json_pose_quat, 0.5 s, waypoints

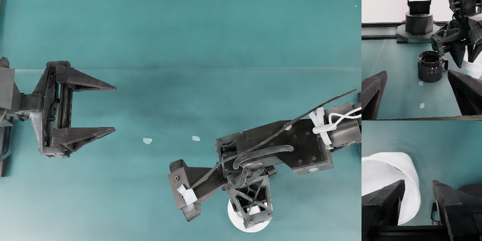R -118 -102 73, -18 -4 -98, 93 31 -18, 26. L 2 123 202, 2 -100 1, -100 -2 0, 62. Camera -178 -5 802, 26 2 -97, 1 -100 -1
{"right": {"position": [-0.118, -0.102, 0.073], "rotation": [0.061, -0.584, -0.807, 0.069], "gripper": 0.026}, "left": {"position": [0.002, 0.123, 0.202], "rotation": [0.497, 0.504, -0.492, 0.507], "gripper": 0.062}}

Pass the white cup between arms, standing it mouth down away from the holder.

{"right": {"position": [-0.117, -0.105, 0.070], "rotation": [0.057, -0.584, -0.807, 0.075], "gripper": 0.003}, "left": {"gripper": 0.063}}
